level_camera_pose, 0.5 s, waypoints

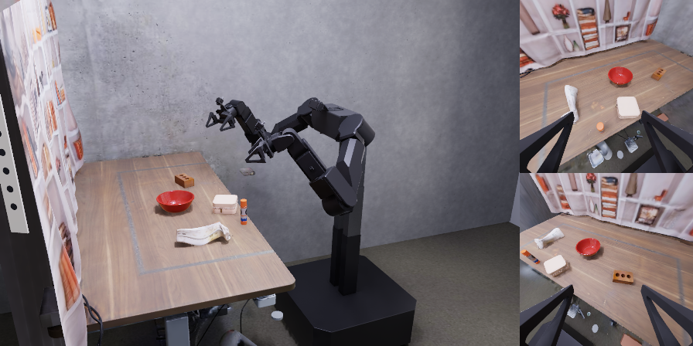R -217 549 2149, -60 47 -64, -73 0 68, 99. L -39 548 1694, -88 46 8, 9 0 100, 99. Base. Camera 829, 0 34 94, 100 0 0
R446637787440547436427500568099 L490637674412546508509500600099 B500500500

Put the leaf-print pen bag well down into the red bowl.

B523491500
